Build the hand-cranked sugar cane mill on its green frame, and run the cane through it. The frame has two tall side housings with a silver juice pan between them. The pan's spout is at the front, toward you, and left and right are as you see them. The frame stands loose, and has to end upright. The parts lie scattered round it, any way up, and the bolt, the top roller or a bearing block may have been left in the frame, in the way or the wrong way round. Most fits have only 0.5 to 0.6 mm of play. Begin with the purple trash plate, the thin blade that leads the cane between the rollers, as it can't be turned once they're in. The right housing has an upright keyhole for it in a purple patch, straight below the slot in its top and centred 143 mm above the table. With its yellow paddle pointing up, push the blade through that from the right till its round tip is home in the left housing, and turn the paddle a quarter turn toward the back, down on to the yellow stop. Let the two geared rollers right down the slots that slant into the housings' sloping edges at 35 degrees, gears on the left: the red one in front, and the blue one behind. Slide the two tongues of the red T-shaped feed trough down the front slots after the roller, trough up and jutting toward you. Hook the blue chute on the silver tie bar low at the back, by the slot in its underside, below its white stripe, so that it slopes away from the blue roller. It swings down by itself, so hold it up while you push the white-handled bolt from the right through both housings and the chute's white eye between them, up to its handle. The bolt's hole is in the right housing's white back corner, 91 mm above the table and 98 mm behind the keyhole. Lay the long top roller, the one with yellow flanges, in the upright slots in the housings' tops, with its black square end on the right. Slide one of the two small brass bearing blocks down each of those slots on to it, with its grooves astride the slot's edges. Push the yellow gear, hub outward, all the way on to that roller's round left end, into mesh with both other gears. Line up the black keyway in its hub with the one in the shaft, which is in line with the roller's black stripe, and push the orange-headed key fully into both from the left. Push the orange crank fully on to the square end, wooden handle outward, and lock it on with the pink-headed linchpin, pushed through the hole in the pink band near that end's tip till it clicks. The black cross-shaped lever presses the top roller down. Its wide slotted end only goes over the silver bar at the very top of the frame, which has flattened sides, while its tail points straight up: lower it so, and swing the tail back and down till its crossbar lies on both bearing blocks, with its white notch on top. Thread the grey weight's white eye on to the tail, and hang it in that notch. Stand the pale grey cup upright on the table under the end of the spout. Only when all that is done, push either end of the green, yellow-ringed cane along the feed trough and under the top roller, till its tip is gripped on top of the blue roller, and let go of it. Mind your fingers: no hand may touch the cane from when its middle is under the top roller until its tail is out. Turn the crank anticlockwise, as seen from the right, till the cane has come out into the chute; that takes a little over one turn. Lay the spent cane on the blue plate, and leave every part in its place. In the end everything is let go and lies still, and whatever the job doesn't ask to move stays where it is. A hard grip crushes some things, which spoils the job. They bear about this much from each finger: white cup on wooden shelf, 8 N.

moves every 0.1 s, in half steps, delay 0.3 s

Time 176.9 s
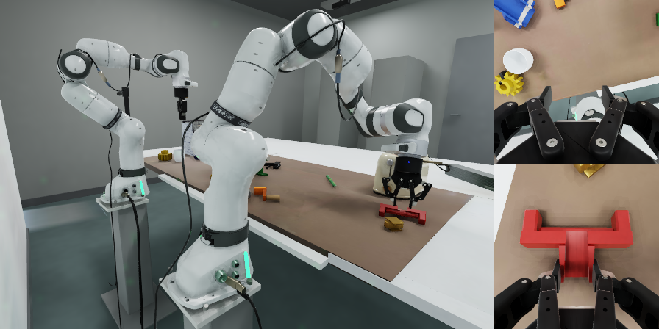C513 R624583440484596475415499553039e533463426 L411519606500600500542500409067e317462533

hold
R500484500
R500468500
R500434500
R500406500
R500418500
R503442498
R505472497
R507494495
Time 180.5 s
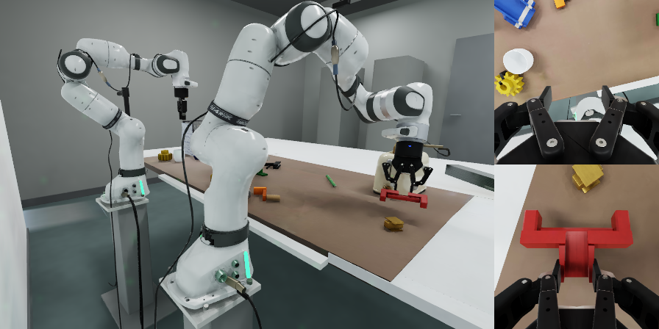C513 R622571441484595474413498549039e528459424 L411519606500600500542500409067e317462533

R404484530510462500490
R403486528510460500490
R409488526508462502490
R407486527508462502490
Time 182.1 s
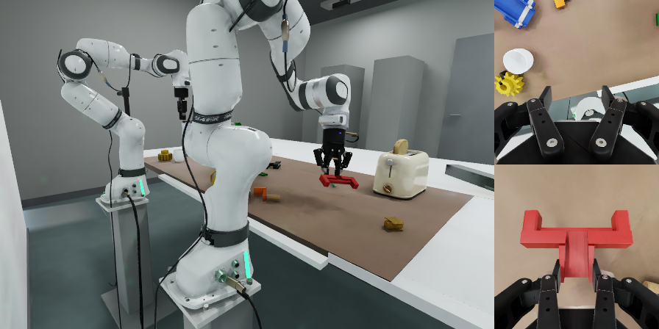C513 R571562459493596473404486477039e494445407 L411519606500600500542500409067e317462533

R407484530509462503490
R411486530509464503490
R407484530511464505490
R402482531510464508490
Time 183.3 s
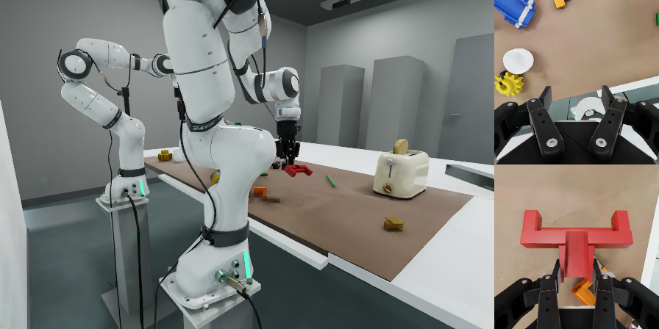C513 R536556473503597477432485428039e480446391 L411519606500600500542500409067e317462533

R405484534510464510490
R412484531508466509490
R409482533508466509490
R406482536508464509490
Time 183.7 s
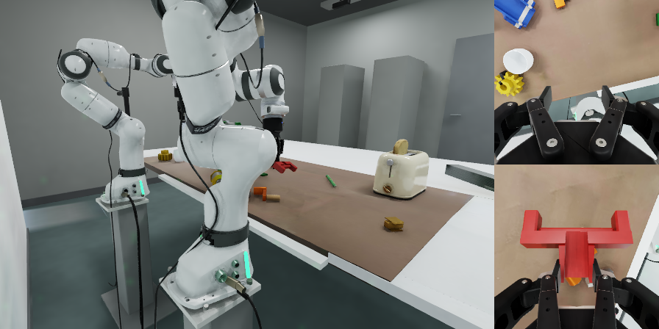C513 R524554478504598480447485416039e479446388 L411519606500600500542500409067e317462533

R413482533508466509490
R410480538508464509490
R409476543510464510490
R416476543510466510490
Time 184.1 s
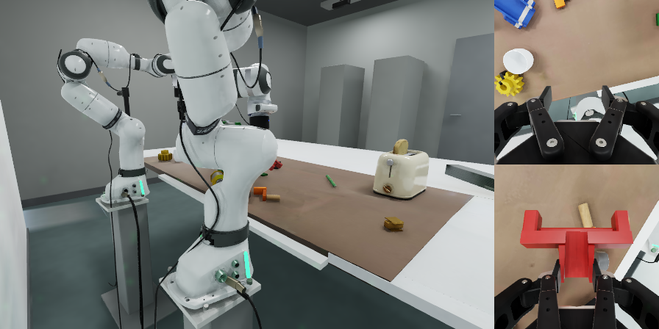C513 R512553483505598482464485408039e478447386 L411519606500600500542500409067e317462533

R415476549508466512490
R413478550508462512490
R420480550507466510490
R416484555505464511490
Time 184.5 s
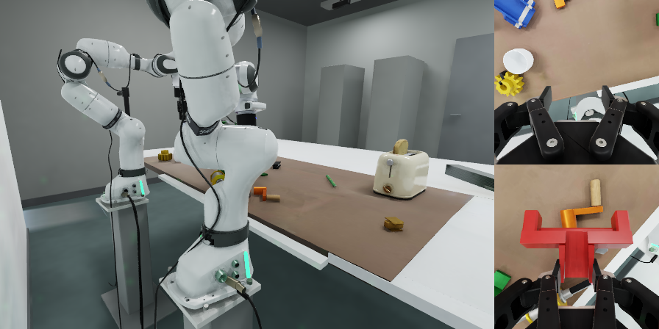C513 R502551487506599485480486403039e479447385 L411519606500600500542500409067e317462533

R412486563506462513490
R420490560503466512490
R418490568505466514490
R416490575505464514490
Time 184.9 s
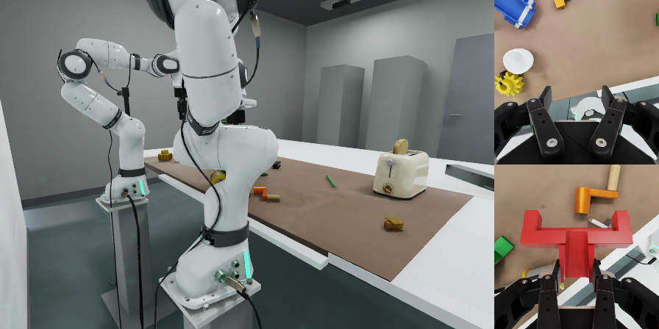C513 R492548492507599489498489401039e479447385 L411519606500600500542500409067e317462533

R424492569505466514490
R425490578503464512490
R425490585503462512490
R435490581503466512490
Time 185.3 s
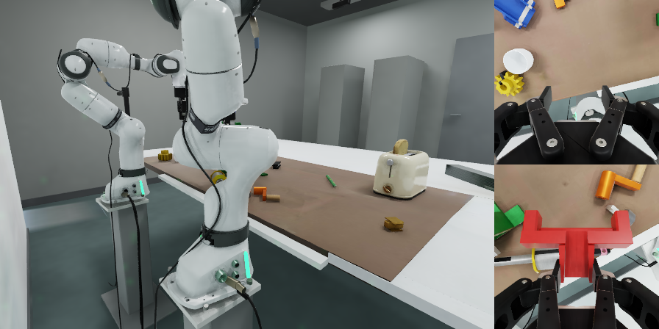C513 R481545499506599492520491402039e481446390 L411519606500600500542500409067e317462533

R439492591503466512490
R443492597503464512490
R448492594503466512490
R454494595505468511490
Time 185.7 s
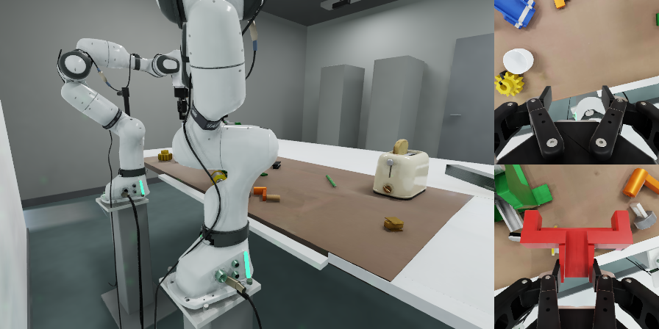C513 R473543508505600494538493408039e482445397 L411519606500600500542500409067e317462533

R460496590504470509490
R465496583503472508490
R471496574503476508490
R476498560503482505490
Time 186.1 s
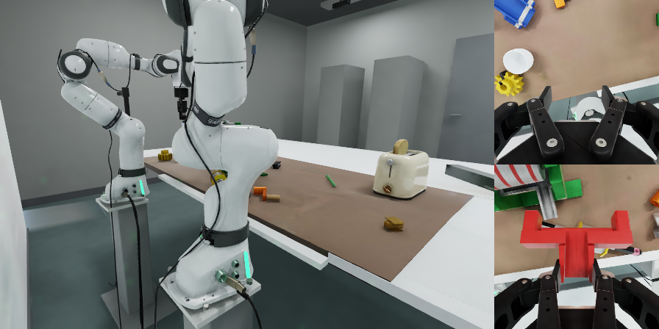C513 R468542517502600496551495414039e482445405 L411519606500600500542500409067e317462533

R485504549502488503490
R492506542501492502490
R496508537501492502490
R498510536502494503490
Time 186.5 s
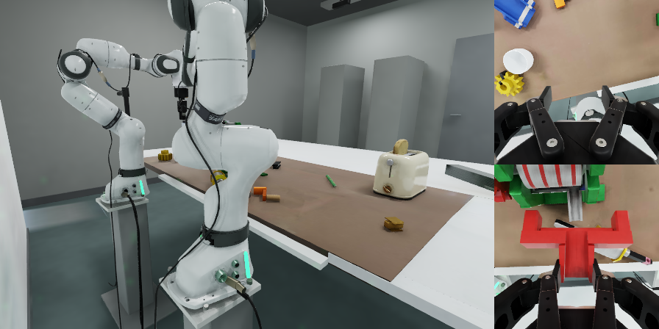C513 R465541526499600497561498421039e483445413 L411519606500600500542500409067e317462533

R501510536502494503490
R502510538504494502490
R504510538504496502490
R503508532
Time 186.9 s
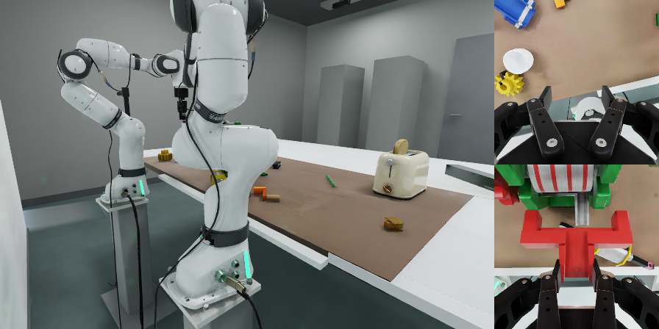C513 R465542529499600497564498423039e483446417 L411519606500600500542500409067e317462533

R502506528
R501504523
R501502523
R500502522
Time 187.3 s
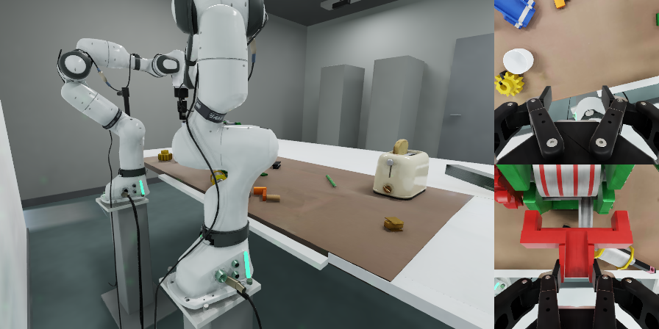C513 R465543531499600497565498424039e484446419 L411519606500600500542500409067e317462533

R501502519
R499502513
R497502507
R497500502
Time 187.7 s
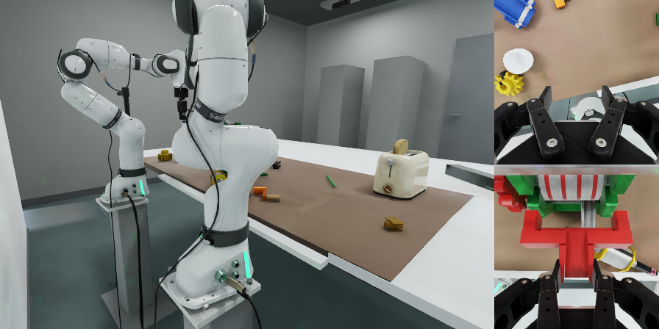C513 R465543533499600498565499424039e484447420 L411519606500600500542500409067e317462533

R496500498
R496498498
R498498497
R498498497
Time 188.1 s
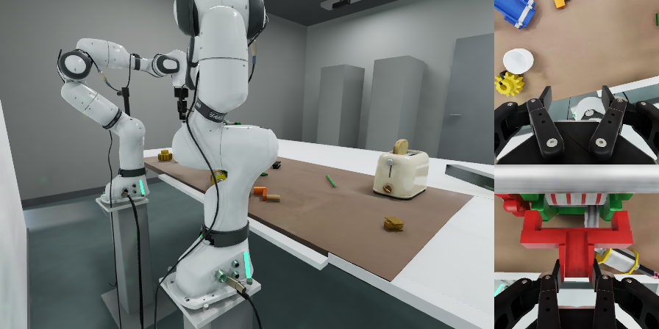C513 R466544535498600498565500424039e484447421 L411519606500600500542500409067e317462533

hold
hold
hold
hold
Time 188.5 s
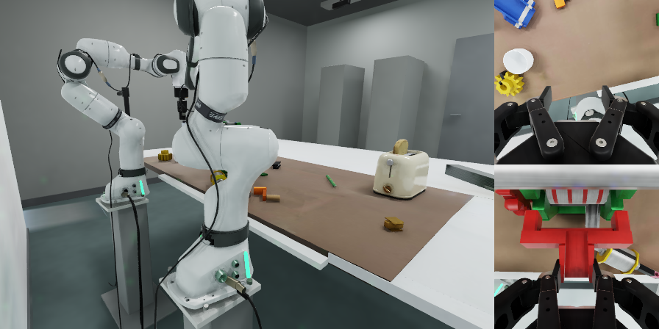C513 R465544535498600498566500425039e484447421 L411519606500600500542500409067e317462533

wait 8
R504504499
R509508503
R515514507
R517518510
R517522515
R517526518
R516530520
R518532522
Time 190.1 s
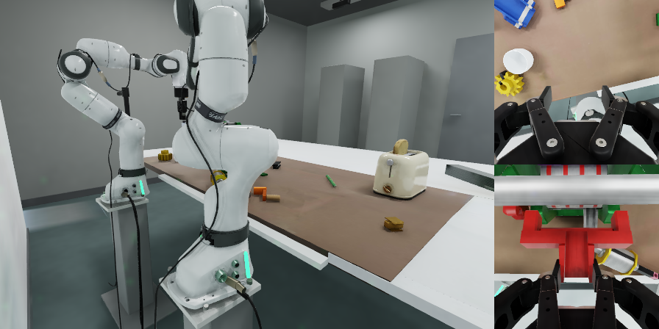C513 R467543535498600499565500424039e484447421 L411519606500600500542500409067e317462533

R515528519
R516526520
R519526521
R520526522
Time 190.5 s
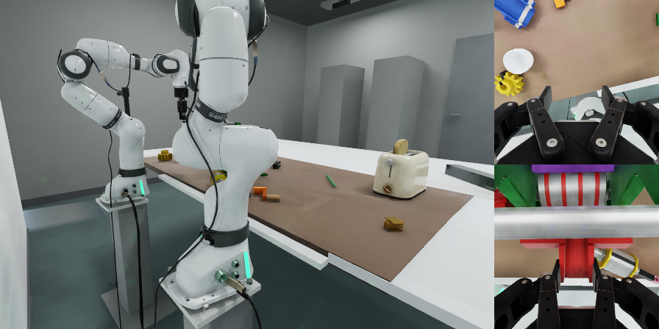C513 R469545536498600499564500423039e485447422 L411519606500600500542500409067e317462533

R525530526
R529532528501498497490
R530532530
R530532530
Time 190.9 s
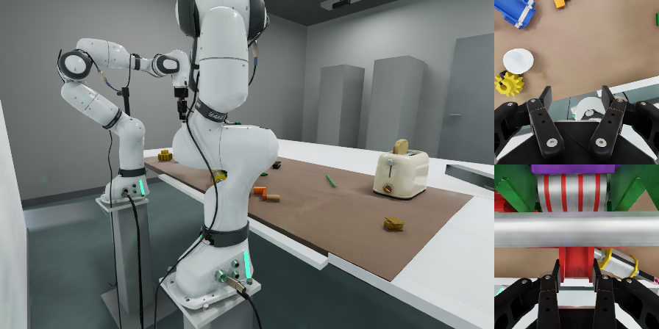C513 R469546536498600499565500424039e485447423 L411519606500600500542500409067e317462533

R530532530
R529532528
R529532528
R529532528
R529532528
R529532528
R529532528
R525528526
R523526523
R521522520
R517520518
R513516513502498496490
R511514509
R507510507
R505508504
R503504501
R499502498504498495490
R495500496504498495490
R493498493504498495490
R491500494
R492504498
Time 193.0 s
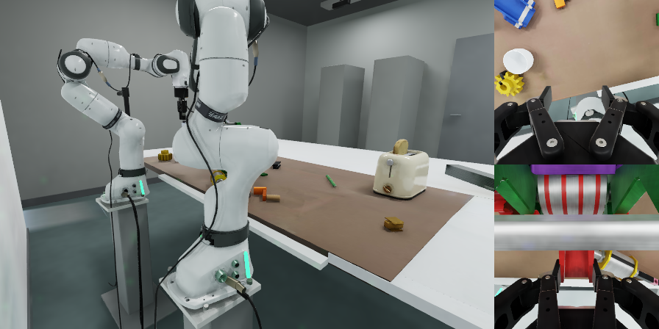C513 R469546536498600499565500424039e485447423 L411519606500600500542500409067e317462533

R494506499
R497508499
R500508500
R502508499
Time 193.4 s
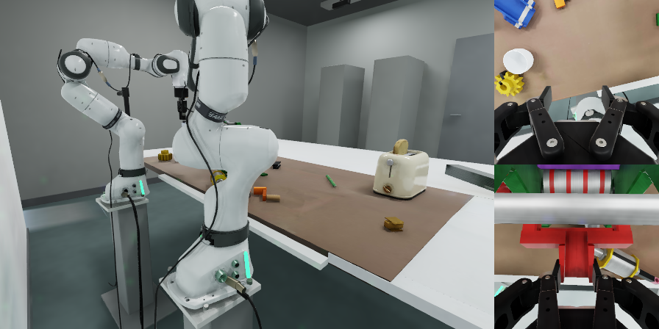C513 R467545536498600499566501425039e484447422 L411519606500600500542500409067e317462533

R502508499
R502506499
R503502501
R504500502
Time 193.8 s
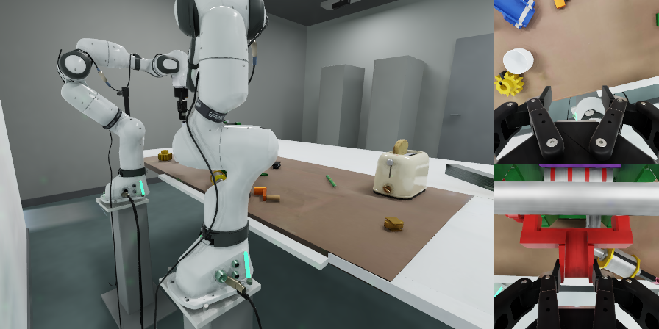C513 R467545536499600500566500425039e484447422 L411519606500600500542500409067e317462533

R504498502
R504498502
R504498502
R504498502
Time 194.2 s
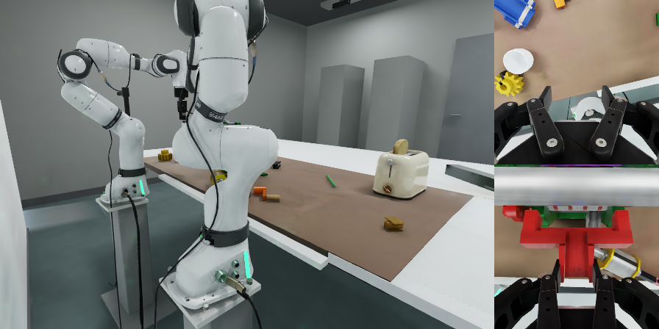C513 R467546536500600500566500425039e484447422 L411519606500600500542500409067e317462533

R504498502
R509502503
R515506507
R520510511
R523516516
R523516516
R528518520
R532522522
R533524523
R540526526
R544528528
R548530530
R548530530
R548530530
R500500500
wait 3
R498494497
R493490493
R489484491
R484480487
R485482486
R485488486
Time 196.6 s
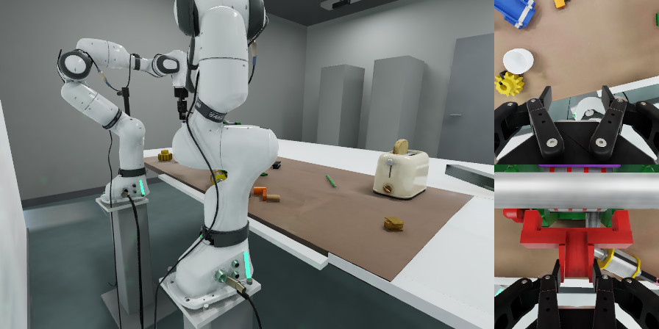C513 R467545536500600501566500425039e484447422 L411519606500600500542500409067e317462533

R488492486
R489498488
R489498488
R489498488
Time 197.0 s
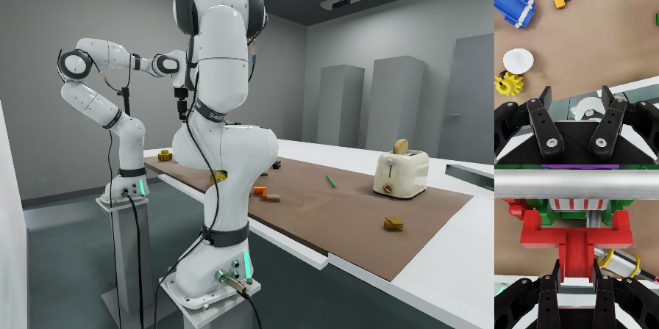C513 R466543536500600502566501425039e484447420 L411519606500600500542500409067e317462533

R489498491
R491498494
R492498496
R494498499
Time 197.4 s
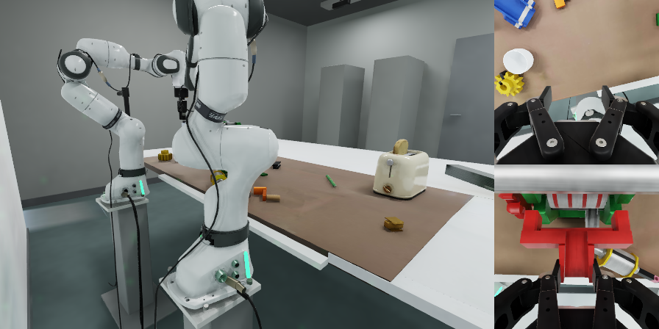C513 R466543535501600501566500425039e484447420 L411519606500600500542500409067e317462533

hold
hold
hold
hold
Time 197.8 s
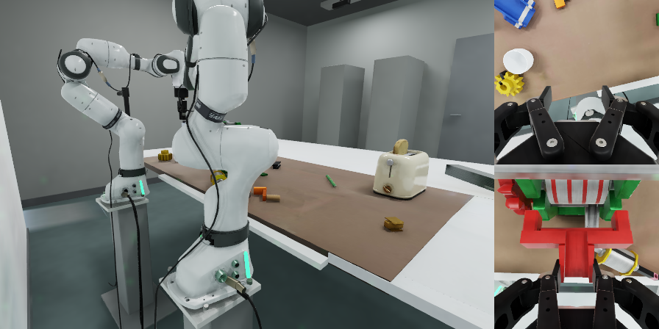C513 R465543534501600500566500425039e484447420 L411519606500600500542500409067e317462533

R501502502497502507490
R503504505496502508490
R506506508494500509490
R508506512494498509490
R505506514495496506490
R503506515496496505490
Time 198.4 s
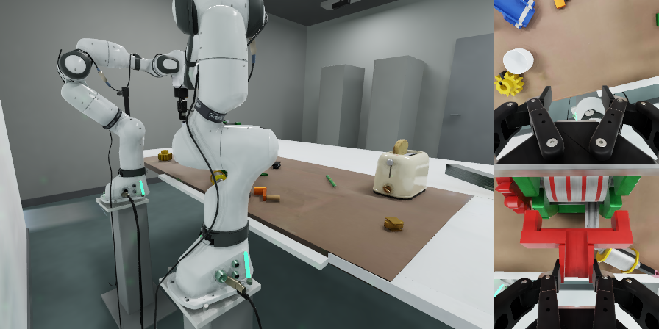C513 R465543534499600500565500424039e484447420 L411519606500600500542500409067e317462533

R501508516496496505490
R500510514498496504490
R501510516498496504490
R502508513
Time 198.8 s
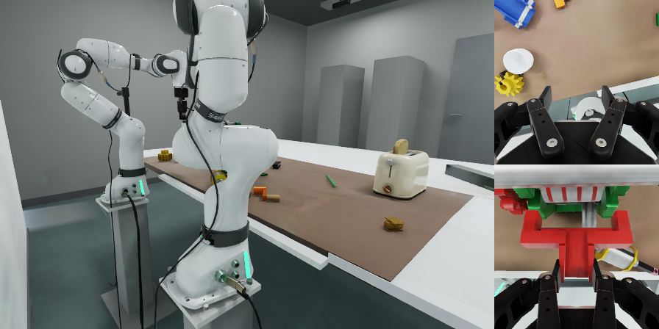C513 R466543533497600498564500423039e484447420 L411519606500600500542500409067e317462533

R502506511
R500502507
hold
R499496498
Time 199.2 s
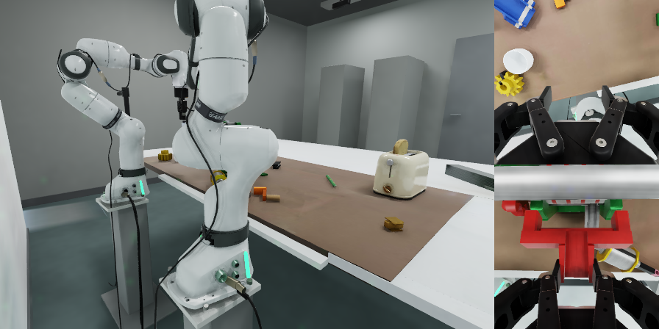C513 R466544535496600497565500424039e484447422 L411519606500600500542500409067e317462533

R499496496
R498498494
R498498494
R498498494
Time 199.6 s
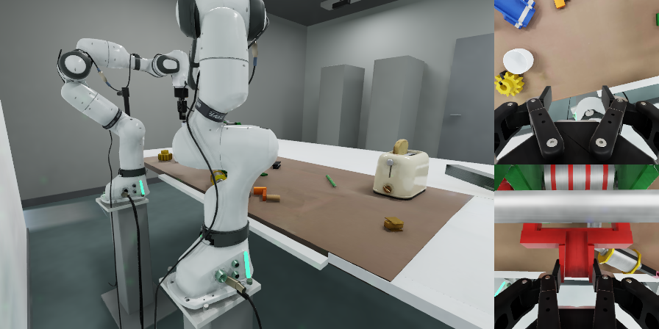C513 R466544536495600497565501424039e485447424 L411519606500600500542500409067e317462533

R499498496
R499498496
R499498496
R501498494
R501498494
R501500494
R502500496
R502502496
R502502496
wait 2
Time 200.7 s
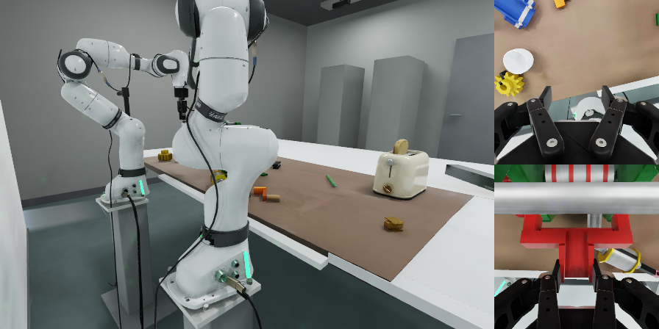C513 R466544536495600497565501424039e485447423 L411519606500600500542500409067e317462533

hold
hold
hold
hold
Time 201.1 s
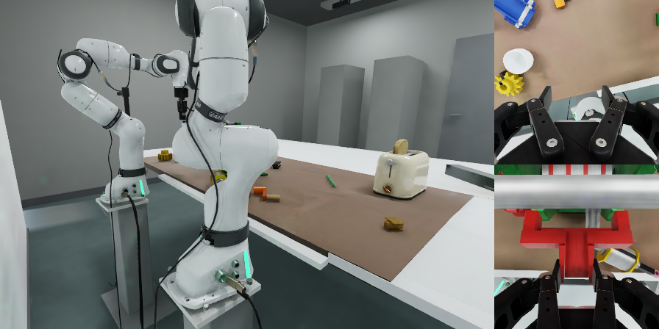C513 R466544535495600496565500424039e485447423 L411519606500600500542500409067e317462533

R501506504503498498490
R501512504505498497490
R506516508505498497490
R511516509
R516516513
R519514516
R521516520
R522518521
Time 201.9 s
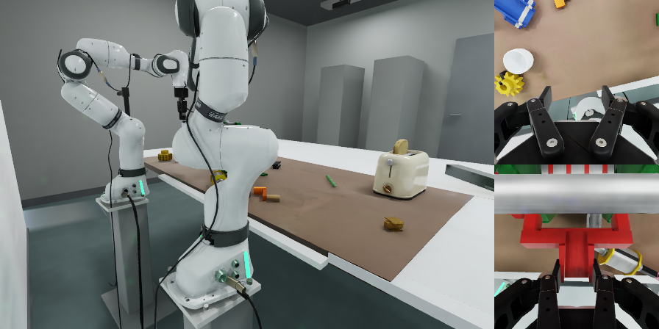C513 R466545535495600498565501424039e485447423 L411519606500600500542500409067e317462533

R522518521
R524522525
R529524528
R531526527
R536528531501498494490
R540530533501498494490
R541532535501498494490
R541532535501498494490
R541532535501498494490
R541532535501498494490
R541532535501498494490
R541532535501498494490
R541532535501498494490
R541532535501498494490
R541532535501498494490
R539528532503498493490
R535526529503496493490
R531524527503496493490
R527522525503496493490
R525518522503496493490
R521516520503496493490
R517514518504496492490
R515512514504496492490
R512508514504494492490
R508506512504494492490
R511502512504494492490
R512500514503494493490
R515498511501496497490
R518494509497496502490
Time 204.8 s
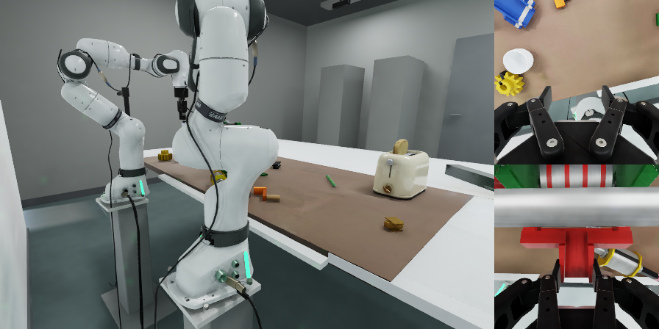C513 R466546536495600498565502424039e485447423 L411519606500600500542500409067e317462533

R519496506497496502490
R518500505497496502490
R517504503501496497490
R513510501503496493490
R511514502505496489490
R510518500508496487490
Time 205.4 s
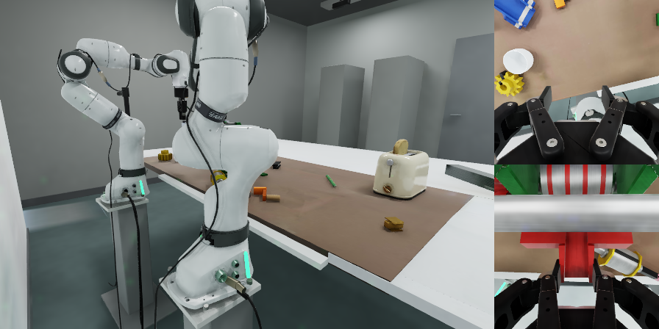C513 R467546536494600498565502424039e485447423 L411519606500600500542500409067e317462533

R507522503510496483490
R505524504510498483490
R503522508509498484490
R502520511506498488490
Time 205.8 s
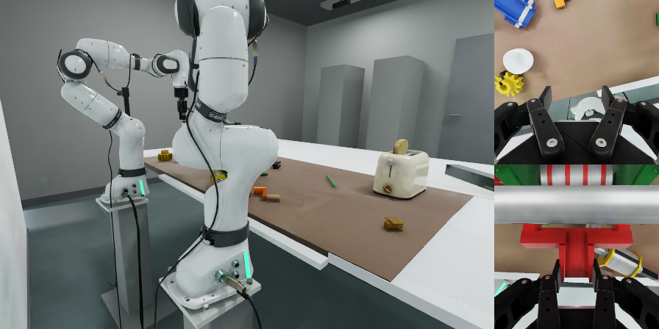C513 R467546535495600499566503425039e485447422 L411519606500600500542500409067e317462533

R503510515503498493490
R505504518498498497490
R508498522496498501490
R507494524492498503490
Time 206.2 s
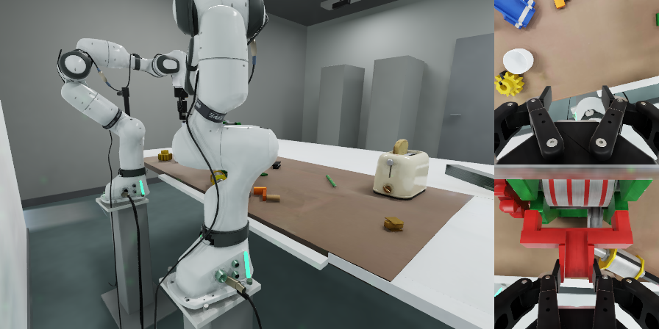C513 R466548535499600502566502425039e484447420 L411519606500600500542500409067e317462533

R508492526490498507490
R506490527488498508490
R505492528490498510490
R505492525491498508490
